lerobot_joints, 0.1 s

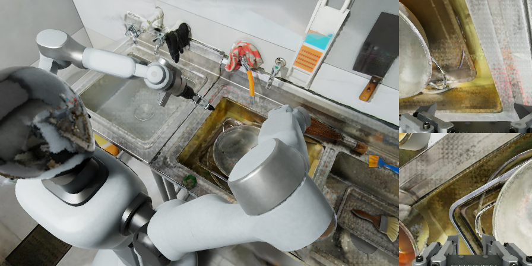R joints -84 -63 27 113 17 33 -44, 368 -381 298, 1 -13 -99, 53 84 -10, 30. L joints 152 48 -111 -110 38 -20 51, 536 -12 271, 47 -39 -79, 34 91 -24, 102. Camera -53 -355 1132, 45 29 -85, 54 -84 -1
{"right_j1.pos": -83.6, "right_j2.pos": -62.8, "right_j3.pos": 27.5, "right_j4.pos": 112.8, "right_j5.pos": 17.3, "right_j6.pos": 32.6, "right_j7.pos": -43.9, "right_grip.pos": 29, "left_j1.pos": 152.2, "left_j2.pos": 48.4, "left_j3.pos": -111.0, "left_j4.pos": -110.1, "left_j5.pos": 38.0, "left_j6.pos": -20.1, "left_j7.pos": 50.7, "left_grip.pos": 100}

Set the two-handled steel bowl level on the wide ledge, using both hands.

{"right_j1.pos": -83.6, "right_j2.pos": -62.8, "right_j3.pos": 27.5, "right_j4.pos": 112.8, "right_j5.pos": 17.3, "right_j6.pos": 32.6, "right_j7.pos": -43.9, "right_grip.pos": 30, "left_j1.pos": 152.6, "left_j2.pos": 54.3, "left_j3.pos": -110.5, "left_j4.pos": -109.4, "left_j5.pos": 43.1, "left_j6.pos": -22.9, "left_j7.pos": 50.3, "left_grip.pos": 100}
